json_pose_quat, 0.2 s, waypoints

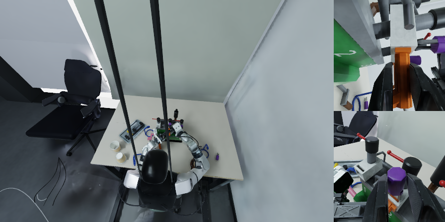R 380 -42 253, 74 65 -16, 67 -72 16, 19. L 369 -37 185, 69 -71 15, -22 -1 97, 17. Camera -124 -46 1026, 63 4 -77, 9 -100 2
{"right": {"position": [0.380, -0.042, 0.253], "rotation": [0.179, -0.689, -0.328, -0.621], "gripper": 0.019}, "left": {"position": [0.369, -0.037, 0.185], "rotation": [0.675, 0.622, 0.195, 0.346], "gripper": 0.017}}

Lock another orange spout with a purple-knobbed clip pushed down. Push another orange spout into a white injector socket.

{"right": {"position": [0.381, -0.042, 0.247], "rotation": [0.178, -0.688, -0.333, -0.619], "gripper": 0.000}, "left": {"position": [0.371, -0.036, 0.186], "rotation": [0.674, 0.620, 0.199, 0.349], "gripper": 0.000}}
